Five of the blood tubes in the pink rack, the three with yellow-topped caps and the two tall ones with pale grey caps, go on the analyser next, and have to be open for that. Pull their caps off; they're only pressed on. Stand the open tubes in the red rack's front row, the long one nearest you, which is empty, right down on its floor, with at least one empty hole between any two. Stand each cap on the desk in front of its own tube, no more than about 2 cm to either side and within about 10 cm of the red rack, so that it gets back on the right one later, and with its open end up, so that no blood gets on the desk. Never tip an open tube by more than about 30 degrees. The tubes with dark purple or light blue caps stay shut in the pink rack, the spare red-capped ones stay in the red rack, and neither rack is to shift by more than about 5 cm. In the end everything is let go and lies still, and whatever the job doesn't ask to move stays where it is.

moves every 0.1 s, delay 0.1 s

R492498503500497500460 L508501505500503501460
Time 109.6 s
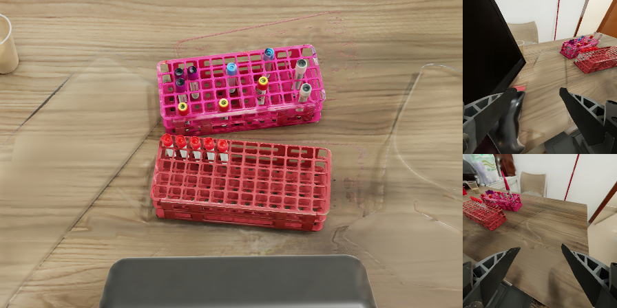C563 R598678313470559575592499538082e564659209 L396679314530559575593500463083e430660211

R483496506501495501460 L516502510500505501460
R463492514502489502462e512491492 L535502523500511502460e483493498
R448489520502484503481e519488492 L549503532500515504476e473492502
R438490520501481502492 L560507534499519505488
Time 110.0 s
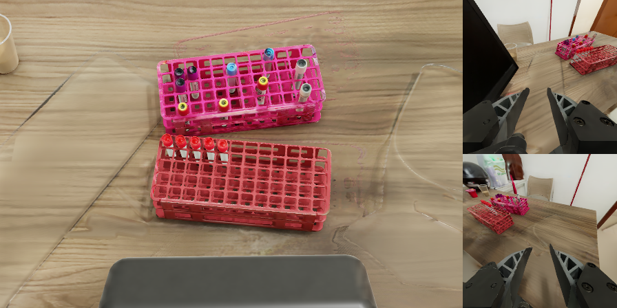C563 R585675317458556571586501551032e568658209 L408680323537560571587503451029e425660214

R435488522502480503500 L561507537499520504500
R434485524503480503500e531495514 L562503540500520504500
R434485524503480503500e537493519 L560503541501519505500e466500543
R434488521501479503500 L561503541501519505500e468498551
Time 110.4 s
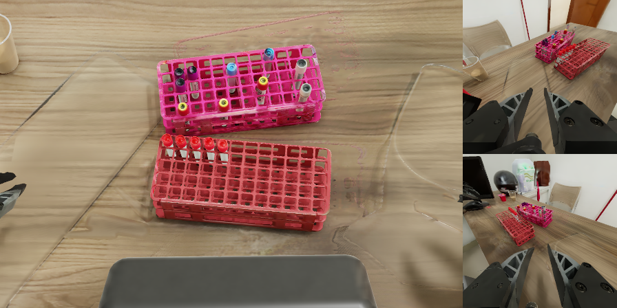C563 R558669326438552558569502572031e578657216 L432683338551564558571507430026e414660226

R434486522502480503500 L560504539500520505500
R435485524503480503500 L559502541501520504500
R435486523503480503500e526501555 L559501542502519504500
R436486524503480503500e522499561 L553500538502517504500
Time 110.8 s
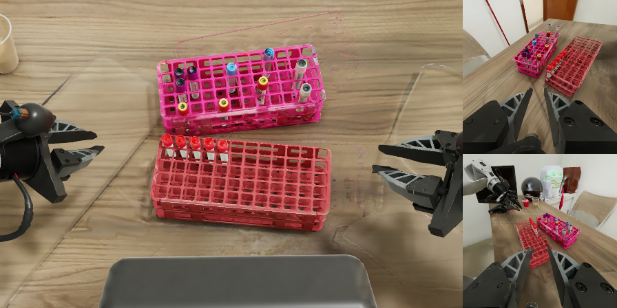C563 R532664334421547540546502589031e587657233 L456687354561567542549510413026e407660248

R436487523502480503500 L547498534501515504500
R444487521502483503500 L532497525501510502500
R452488518502485502500 L522495517501506501500
R468492512502490501500 L509498507e497493512
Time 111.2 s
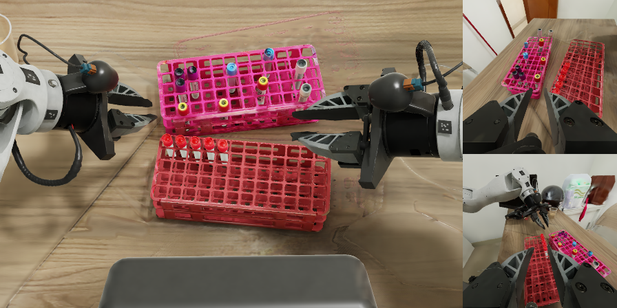C563 R509659342412543520523501597031e590658255 L469687364564570532535511407026e408659266

R479495508502494501500 L504498503e493493505
R491498504500497500500e502496511 L498501501
R497500501e505495505
hold
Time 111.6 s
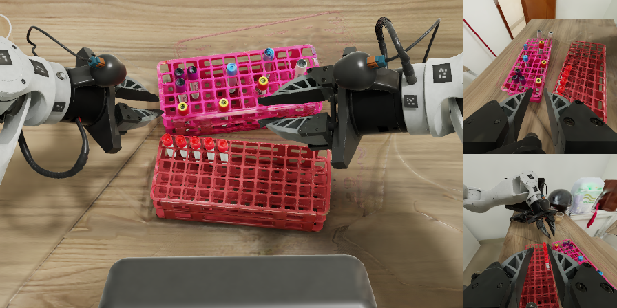C563 R504657344411543516518500598031e588658263 L470686364564570532534512407026e407658269

hold
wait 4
L505504502
L509508503
L517514505
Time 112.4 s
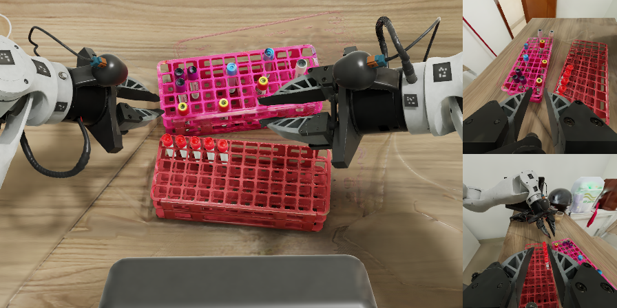C563 R503658344411543516518500598031e589657264 L471688365564570532534512407026e409658269

L522519507
L520516505
L514510503
L506503502
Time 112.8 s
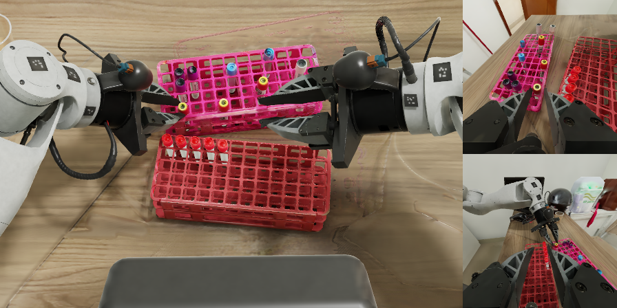C563 R503658344411543516518500598031e589657264 L478694367564570532534512407026e412660271

L503501501
hold
hold
hold
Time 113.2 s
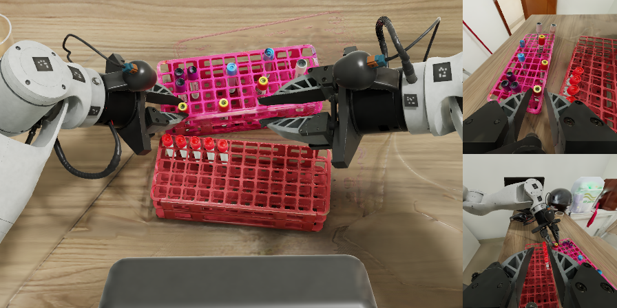C563 R503658344411543516518500598031e589657264 L478695368564570532534512407026e413660272

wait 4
L500499500500500500474
L500499500500500500474
L500498500498500499486
L500498500496500499486
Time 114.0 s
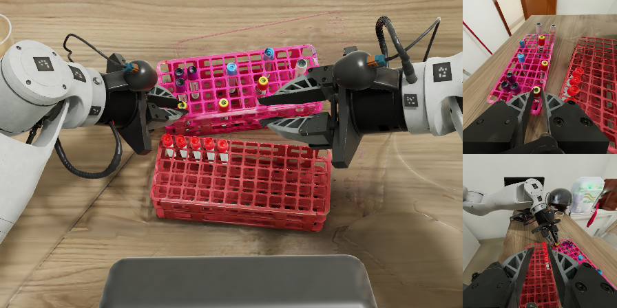C563 R503658344411543516518500598031e589657264 L478694368564570531534511407015e413660273

L500492502492500499486
Re506495500 L500487503490500499490
Re507495500 L500476505495500499490
L500472503
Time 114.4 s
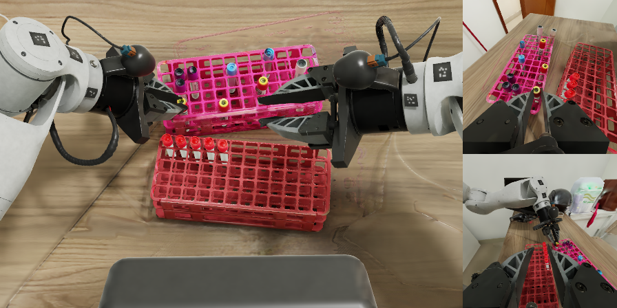C563 R504658344411543516518500598031e590656264 L478690368565572524534500406015e412657278

L499458501
L499445501e482477517
L503439497503501497490e481478512
L505443490503501496490
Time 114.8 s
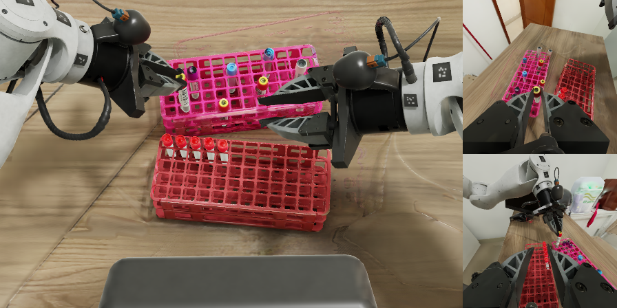C563 R503658344411543516517500598031e590656264 L479671367567570524534499406015e409653280

R496502501501500499500 L517463471504502491490
R493503502502500497500 L526479458506502487490
R484507503503500492500 L527498454502502488490
R477510504504499488500 L524501459501502490490e503518464
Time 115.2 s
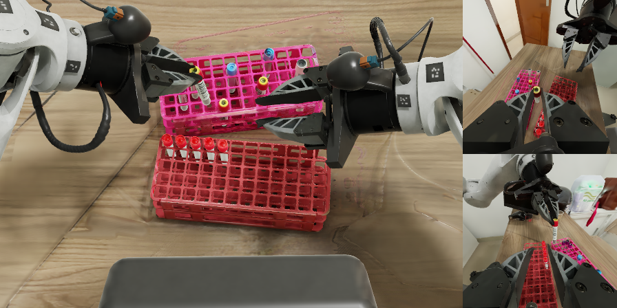C563 R501660345414548518519497598031e590656266 L488659354577558526532501405015e408656274

R475509503504498489500 L516501472500501494490e499509476
R478508503503499490500 L508502481
R484506502502499493500 L502501492
R489502501502499496500 L500500497
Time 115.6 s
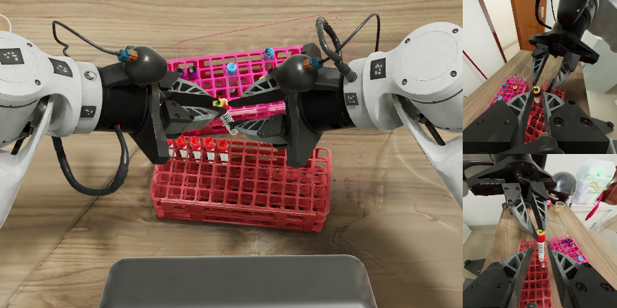C563 R493664346421559519516490598031e588655272 L494659346580554526531500405015e409659267

R495501501 L499501499
R497500499
hold
hold
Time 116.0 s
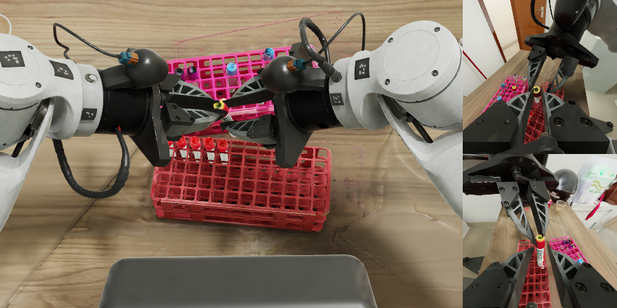C563 R492664346422560519516489598031e587655274 L493659346580554526531500405015e409659266

hold
R499499500500500500470
R500499500500500500470
R500499500500500500483
R500500500500500500489
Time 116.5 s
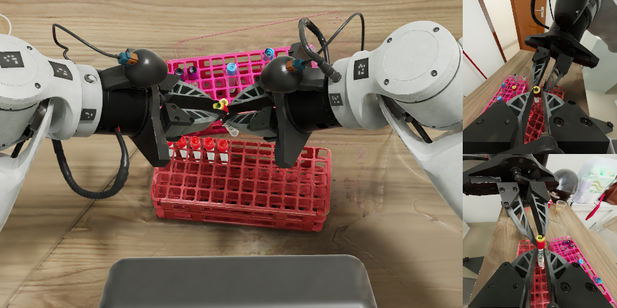C563 R491664346422560519516489598012e587655274 L493659346580554526531500405015e409659266

R500500500500500500489
R500500500500500500489
R501498500499500503490 L501499500500500500514
R501497500498500506490 L502498500500500500514
R502494501496500512490 L505494502504500488512
R503492502495500516490 L509489502507501476500
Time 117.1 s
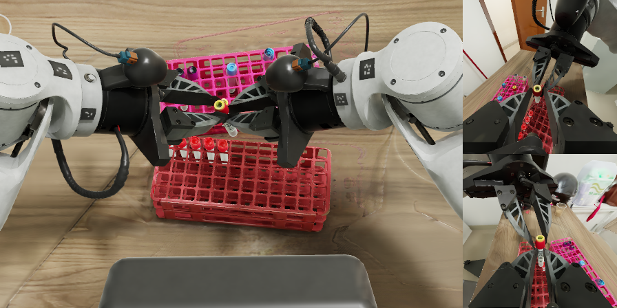C563 R491662346417553517516493598012e586656272 L494657347583548527530502405027e412662263

R505491502493501519490 L508493501507500466500
R506490502492501521490 L509492502509499460500
R506491502493501520490 L507495502508499457500
R506492503493501519490 L507494501508500457500
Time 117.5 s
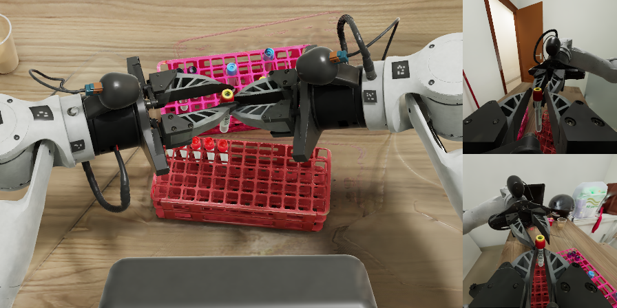C563 R493657346405529513516507598011e582661267 L497651347595493529530503405028e426669252

R504495502495500514490 L505497502506499468500
R504498502496501508490 L505498503504499478500
R502499501498501504490 L503498502502500489500
L502499502500500497500
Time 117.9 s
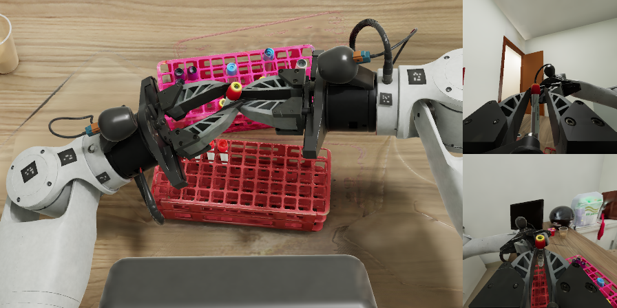C563 R494656347402517512515515598011e579663265 L499651348587460528531500405028e439673250

hold
hold
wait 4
L501498500501500499472
L500498499501500499472
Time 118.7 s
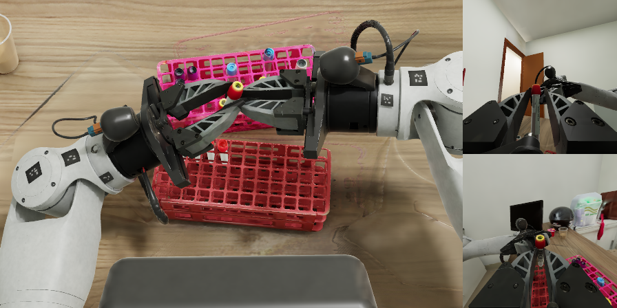C563 R494656347402516512515515598011e579663264 L499650348587459528531500405015e439673251

L500499499500501499485
L500500499500501499486e491499501
R500502500 L501499500500500500486e489499501
R499504500 L501498499
